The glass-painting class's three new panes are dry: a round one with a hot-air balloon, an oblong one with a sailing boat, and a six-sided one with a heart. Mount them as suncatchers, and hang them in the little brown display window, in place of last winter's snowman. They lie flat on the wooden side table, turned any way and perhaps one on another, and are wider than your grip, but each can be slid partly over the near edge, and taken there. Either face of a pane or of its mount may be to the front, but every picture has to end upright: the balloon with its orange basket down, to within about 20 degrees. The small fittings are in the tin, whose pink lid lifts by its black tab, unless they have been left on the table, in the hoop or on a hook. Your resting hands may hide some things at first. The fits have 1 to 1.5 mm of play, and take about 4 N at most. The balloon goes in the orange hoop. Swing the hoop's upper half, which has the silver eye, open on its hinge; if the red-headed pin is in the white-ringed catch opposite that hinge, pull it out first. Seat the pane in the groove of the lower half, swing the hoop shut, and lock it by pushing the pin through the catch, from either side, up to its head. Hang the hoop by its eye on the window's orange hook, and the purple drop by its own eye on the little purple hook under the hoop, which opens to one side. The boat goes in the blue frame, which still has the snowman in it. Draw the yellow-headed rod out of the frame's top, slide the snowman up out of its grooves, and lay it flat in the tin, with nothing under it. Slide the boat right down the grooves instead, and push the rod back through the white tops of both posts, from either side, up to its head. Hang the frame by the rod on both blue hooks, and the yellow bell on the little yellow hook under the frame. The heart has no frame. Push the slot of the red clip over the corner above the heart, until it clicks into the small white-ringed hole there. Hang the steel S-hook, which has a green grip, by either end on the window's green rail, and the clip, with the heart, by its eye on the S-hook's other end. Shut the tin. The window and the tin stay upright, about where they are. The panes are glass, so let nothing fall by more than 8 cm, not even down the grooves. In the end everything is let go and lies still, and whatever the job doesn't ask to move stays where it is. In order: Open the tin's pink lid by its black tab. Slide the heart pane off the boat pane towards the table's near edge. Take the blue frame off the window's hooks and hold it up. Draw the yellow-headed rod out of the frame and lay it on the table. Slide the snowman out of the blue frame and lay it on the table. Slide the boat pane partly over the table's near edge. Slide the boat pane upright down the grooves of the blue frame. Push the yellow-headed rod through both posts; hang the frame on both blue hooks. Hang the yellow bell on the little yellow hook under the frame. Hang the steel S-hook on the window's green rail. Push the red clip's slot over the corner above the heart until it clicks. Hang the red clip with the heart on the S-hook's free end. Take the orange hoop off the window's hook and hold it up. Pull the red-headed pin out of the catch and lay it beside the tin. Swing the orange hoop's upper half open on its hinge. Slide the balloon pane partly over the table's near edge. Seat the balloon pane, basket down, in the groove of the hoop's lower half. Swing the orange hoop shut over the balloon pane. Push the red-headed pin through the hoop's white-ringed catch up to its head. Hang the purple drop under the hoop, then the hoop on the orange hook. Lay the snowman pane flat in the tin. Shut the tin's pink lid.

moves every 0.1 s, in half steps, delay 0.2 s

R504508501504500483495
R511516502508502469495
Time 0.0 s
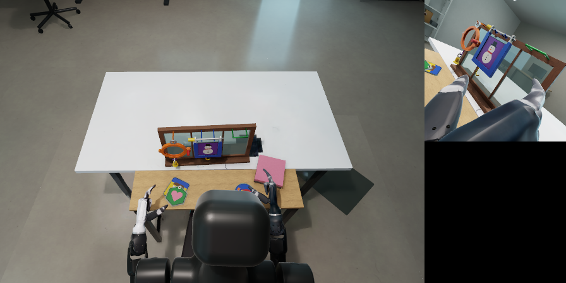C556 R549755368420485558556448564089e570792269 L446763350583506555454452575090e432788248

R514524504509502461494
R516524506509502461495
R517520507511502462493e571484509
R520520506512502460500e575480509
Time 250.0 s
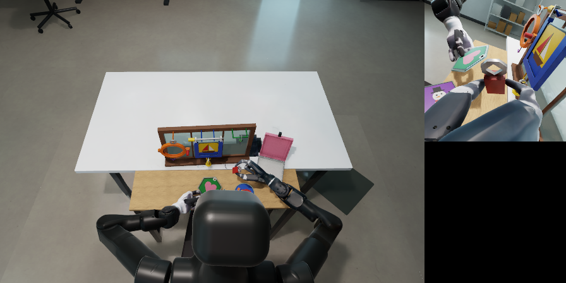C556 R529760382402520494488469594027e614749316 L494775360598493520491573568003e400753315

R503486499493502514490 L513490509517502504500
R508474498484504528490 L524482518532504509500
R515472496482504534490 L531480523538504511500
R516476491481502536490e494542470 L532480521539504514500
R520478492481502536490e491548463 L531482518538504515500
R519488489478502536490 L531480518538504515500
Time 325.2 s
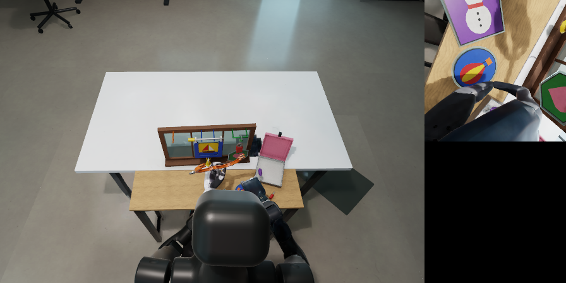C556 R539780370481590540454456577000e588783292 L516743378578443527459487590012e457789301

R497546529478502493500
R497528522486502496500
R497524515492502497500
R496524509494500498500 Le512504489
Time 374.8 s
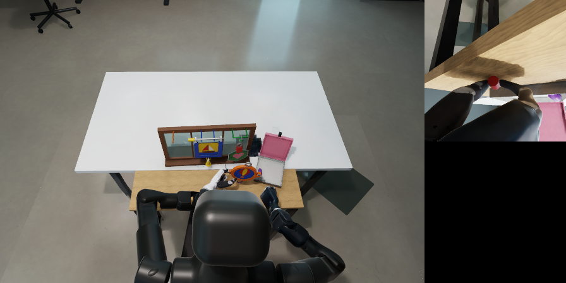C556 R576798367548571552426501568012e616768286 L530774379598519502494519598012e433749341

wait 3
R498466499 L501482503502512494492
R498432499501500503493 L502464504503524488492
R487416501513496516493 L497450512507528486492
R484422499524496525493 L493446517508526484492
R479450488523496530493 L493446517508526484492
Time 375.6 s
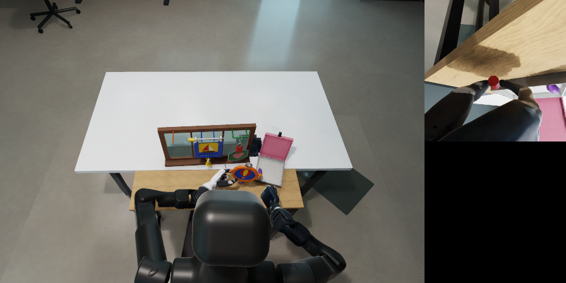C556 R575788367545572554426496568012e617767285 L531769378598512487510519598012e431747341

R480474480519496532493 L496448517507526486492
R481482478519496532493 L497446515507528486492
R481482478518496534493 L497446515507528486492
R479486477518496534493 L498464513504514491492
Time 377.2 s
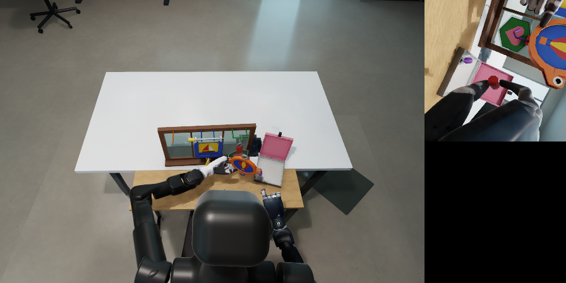C556 R557762358482531593470408525012e595784257 L530755381593499462538510592012e428743342

R470478487520498539493
R469478489520496539493
R473474490521498538493
R472474491522498536493
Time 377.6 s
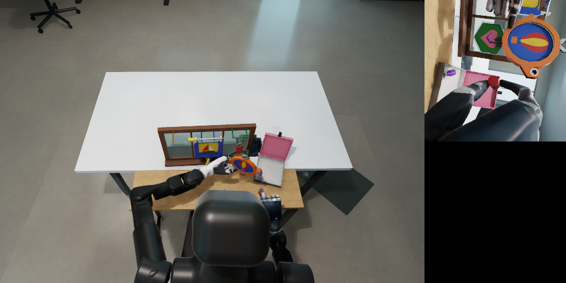C556 R553756356475511596492401510012e582788256 L530755381593499462538510592012e428744341

R472472491522496536493
R473472494521496538493e422512513
R471468493523496537493e419510518
R472466496524496540493
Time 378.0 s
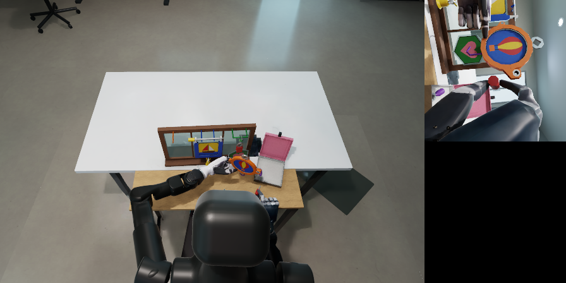C556 R548752354472491596515401495012e571791257 L530755381593499462538510592012e428744341

R476468501522496536493
R483476503513498523493
R492482512508500513493
R501484517504500508493
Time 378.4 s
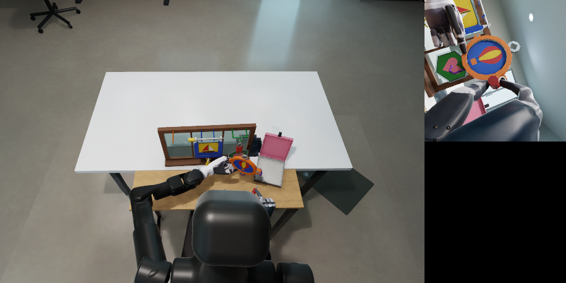C556 R544747353474473593535408483012e561792261 L530755381593499462538510592012e428744341

R502486518504498505493
R503486517504498505493
R502490516
R503490514502500504493
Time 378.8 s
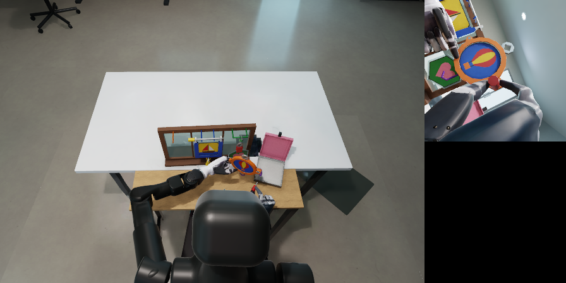C556 R545745356475469592539410480012e558792264 L530755381593499462538510592012e428744341

R503490514504498505493
R501492513
R500494507
R499496502
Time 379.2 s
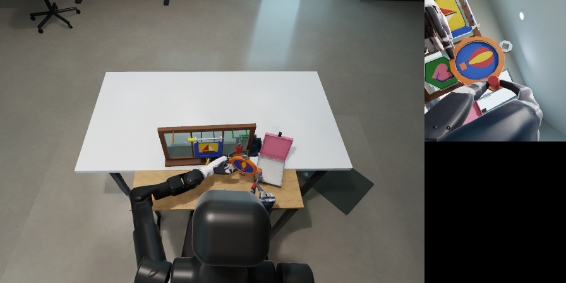C556 R545743358475468591541411480012e558792267 L530755381593499462538510592012e428744341

hold
hold
R499494509499500502493
R497492515496500502493
R493492517495498504493
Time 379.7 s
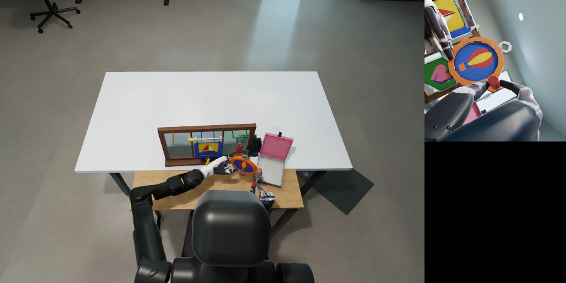C556 R545743359475467591541411479012e558792268 L530755381593499462538510592012e428744341

R496492514
R499492512
R503494514
R506496516
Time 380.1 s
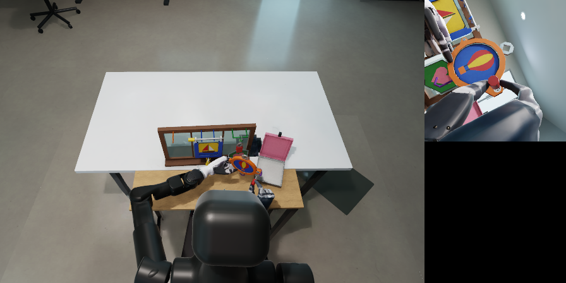C556 R544742361474469591542411482012e557792270 L530755381593499462538510592012e428744341

R503498514
R502500508
R499502504
hold
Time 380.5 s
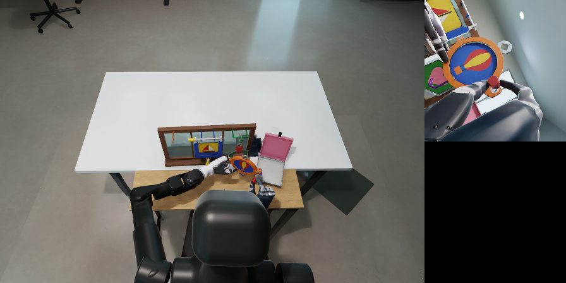C556 R545741363475468591543412481012e557792272 L530755381593499462538510592012e428744341

hold
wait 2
R504502505497500501493
R506506509
R508504510
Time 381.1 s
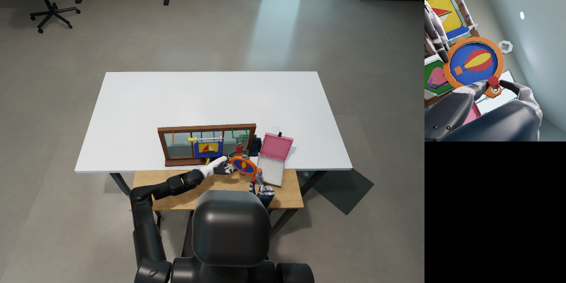C556 R545742364475469592543412482012e557792273 L530755381593499462538510592012e428744341

R508502513
R506498509
R505498511
R507500512
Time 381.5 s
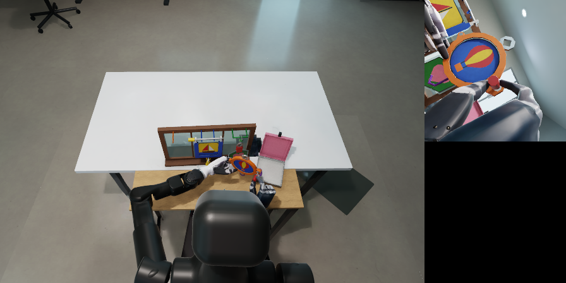C556 R546742366475470592543412483012e558792274 L530756381593499462538510592012e428744341

R506500509
R504500505
hold
hold
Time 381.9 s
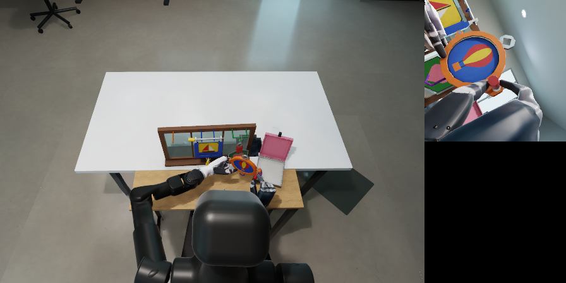C556 R547742367475470592543412483012e559792276 L530756381593499462538510592012e428744341

hold
R504500505
R506502509
R508500510
R508502510
R507502512
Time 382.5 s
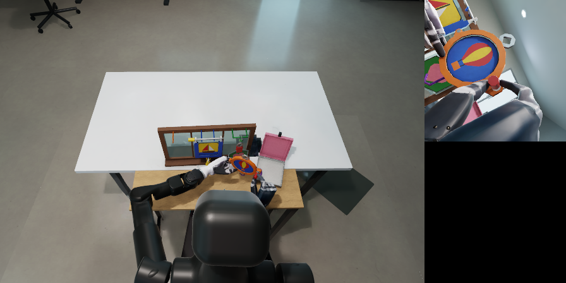C556 R547742369475470592543412483012e559792277 L530755381593499462538510592012e428744341

R507500512
R504500508
R505500503
R504502501
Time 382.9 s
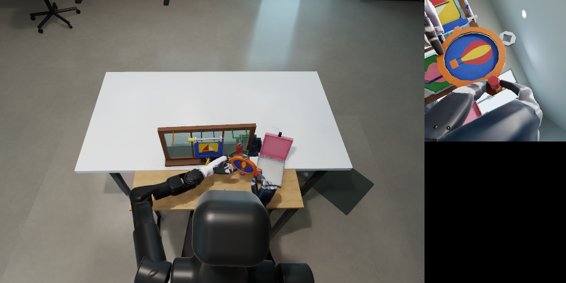C556 R548742370474469592543411483012e560791278 L530755382593499463537510592012e428744341

R504502501
R503502502
R503502502
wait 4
R503500502
R504500505
R502500504
hold
hold
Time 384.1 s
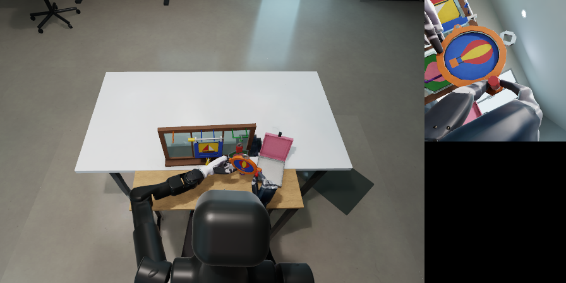C556 R549742371474469592543412483012e560791279 L530755382593499463537510592012e428744341

hold
R499500497
R499500494
R499500494499500502524
R499500494499500502524
R498500496500498500514
R492500497 L499502504
R492500497 L499502504
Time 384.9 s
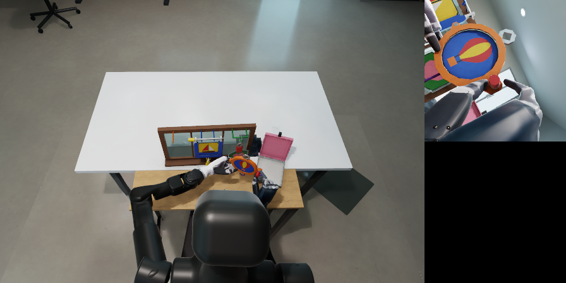C556 R549741371475469592543412482024e560791279 L530755381592499462538510592012e428744341

R492500497 L499500504
R492500497 L499500504
R495500497 L498500503
hold
hold
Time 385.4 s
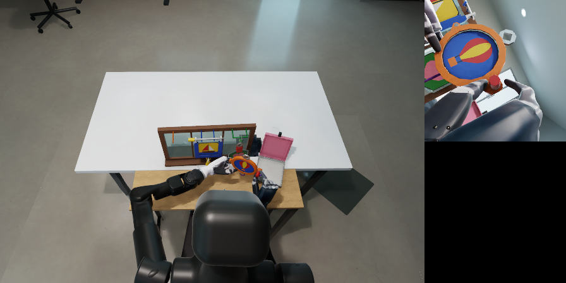C556 R549742371475470592543412483024e560791278 L530755381592499461538510592012e428744341

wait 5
R508510474
R514518447
R528534447494498487500
R537546459491494475500
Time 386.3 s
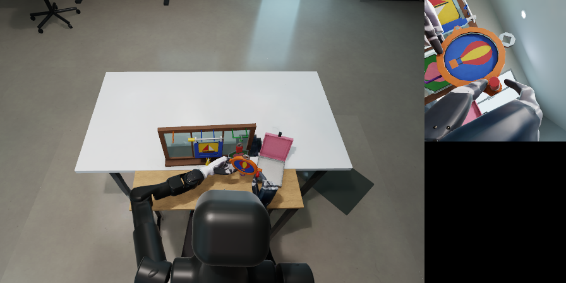C556 R549742366473469591544412483024e563791275 L530755381592499462538510592012e428744341

R540546486490492465500
R539540507490490460500
R536534519490488457500
R533530522490486457500
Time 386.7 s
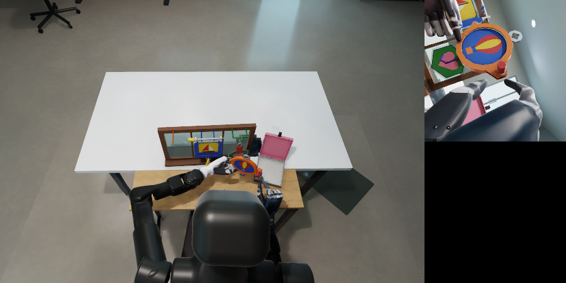C556 R554750362463479591528405490024e575790268 L530755381592499462538510592012e428744341

R535524523492486458500
R536524526493488460500
R534524528494488458500
R532524528493488457500e604442538
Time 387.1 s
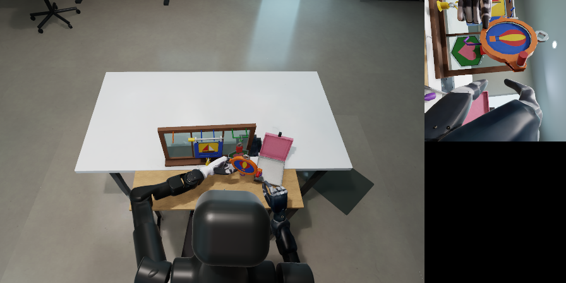C556 R559756365451497587504400498025e592785270 L530755381592499462538510592012e428744341

R529520529493488457500e604434542
R536516533495488456500
R536514536497488457500
R526518534494488458500
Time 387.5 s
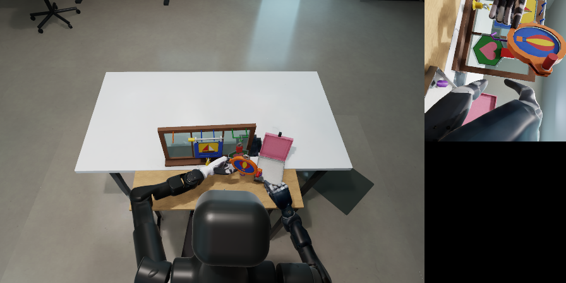C556 R563762369444516582478402504025e608776276 L530755381592499462538510592012e428744341

R523516534496488459500e569424555
R522516536496488459500e566418560
R532504543499490458500
R533496548500490460500
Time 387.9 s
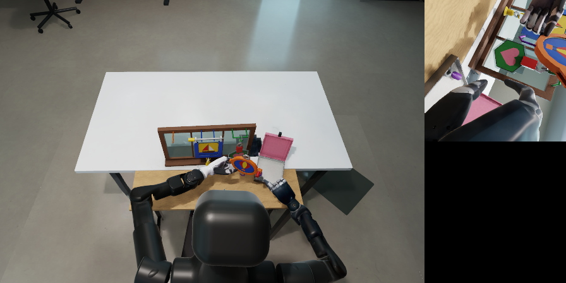C556 R564771373442537572453412507025e618766284 L530755381592499462538510592012e428744341

R516510542498486460500
R512510544498488460500e524428569
R511506545498488463500e520424571
R518490555502490461500
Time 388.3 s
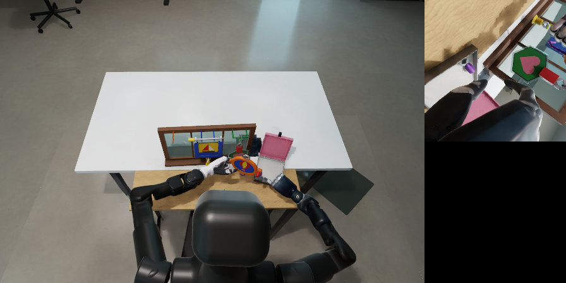C556 R566777378447556563431428506025e624755294 L530755381592499462538510592012e428744341

R518486560504490462500
R506502549498486463500
R502506547497486465500e486434575
R501496553502486465500
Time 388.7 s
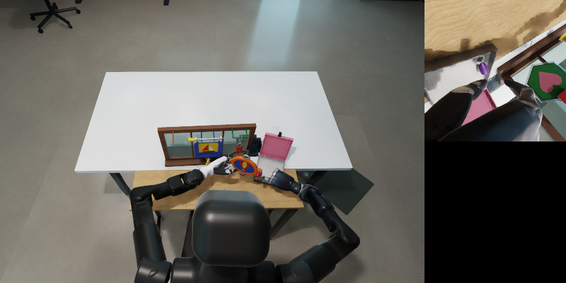C556 R569782384458571556414448502025e624744306 L530755381592499462538510592012e428744341

R500484565506488466500
R496482564505488470500
R488482547503490481500
R480476544507494493500
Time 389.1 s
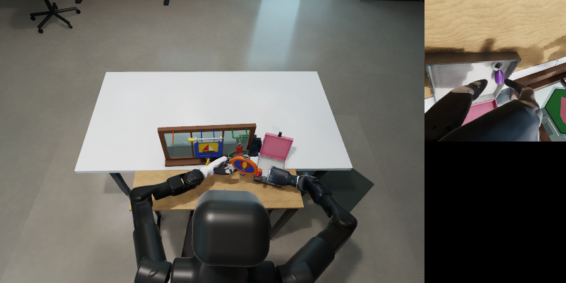C556 R572790389474584548404472496025e621735317 L530755381592499462538510592012e428744341

R481486536507496497500
R487506523e475484531
R486508517501496498500e476482529
R485492526506498499500
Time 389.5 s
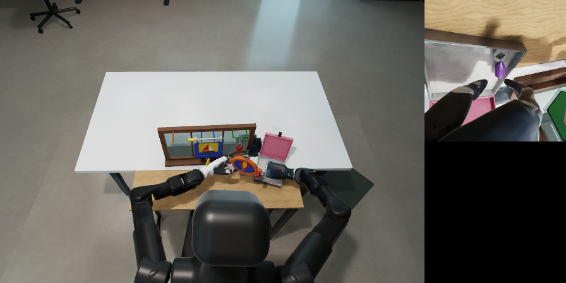C556 R570790394477585548403477493025e616730324 L530755381592499462538510592012e428744341

R483484529507498500500
R486500517
R490506515501498498500e477488523
R491502511e482486519
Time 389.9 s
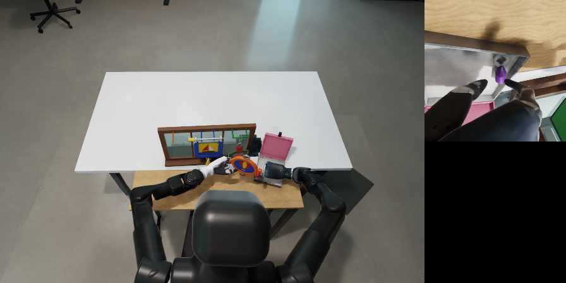C556 R569791397478585549403479492025e613729328 L530755381592499462538510592012e428744341

R486482517506498502500
R488480514
R496490507
R496492507
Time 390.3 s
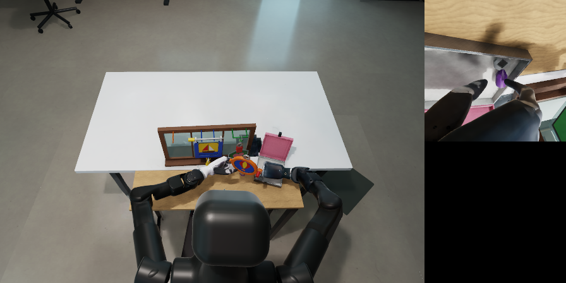C556 R569792397478585548402480492025e611728330 L530755381592499462538510592012e428744341

R496492507
R497494505
R498496503
hold
